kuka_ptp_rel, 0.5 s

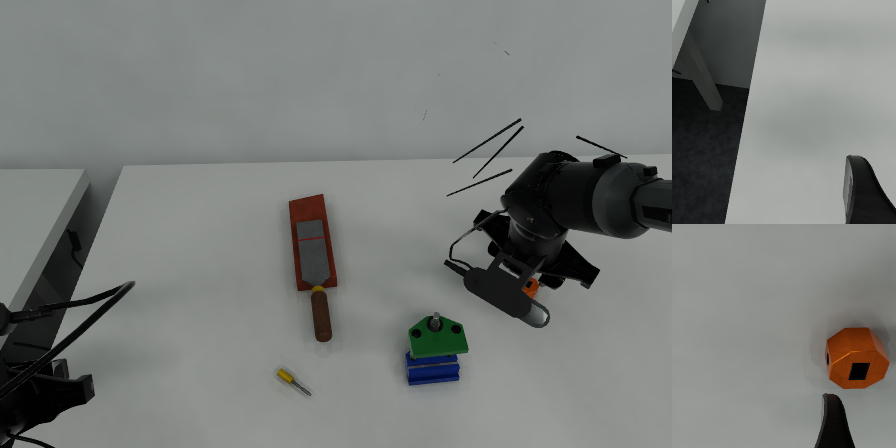R joints 23 116 -76 -27 44 -98, 416 -199 48, 28 -21 -94, 66 75 3, 41. L joints 13 60 -18 -40 8 42, 260 335 122, 70 8 -71, 12 -99 0, 22. Camera 25 29 580, 67 2 -74, -2 -100 -5

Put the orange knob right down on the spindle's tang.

R: PTP_REL {A1 -0.30, A2 1.66, A3 0.60, A4 -1.15, A5 -2.05, A6 1.29}
R: GRIP(39.6)
L: GRIP(22.7)
